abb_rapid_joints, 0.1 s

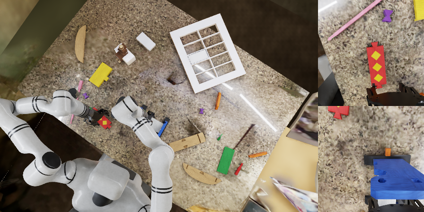R joints 113 104 -144 -41 -82 -98 156, 312 0 78, 0 -26 -97, 100 2 -1, 57. L joints -31 -50 110 122 81 82 55, 210 214 71, -4 -24 -97, 95 -32 4, 61. Camera 292 -54 1163, 10 5 -99, 48 -88 1
T_ROB_R: MoveAbsJ [113.1,104.4,-144.2,-40.6,-81.9,-97.9,155.9], vmax, fine, tool0;
T_ROB_R: g_MoveTo 57.0;
T_ROB_L: MoveAbsJ [-31.4,-50.4,109.8,121.9,80.7,81.6,54.7], vmax, fine, tool0;
T_ROB_L: g_MoveTo 61.3;

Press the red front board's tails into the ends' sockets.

T_ROB_R: MoveAbsJ [113.1,104.4,-144.2,-40.6,-81.9,-97.8,156.0], vmax, fine, tool0;
T_ROB_R: g_MoveTo 56.6;
T_ROB_L: MoveAbsJ [-29.5,-51.4,109.8,122.9,81.6,81.1,52.1], vmax, fine, tool0;
T_ROB_L: g_MoveTo 62.0;
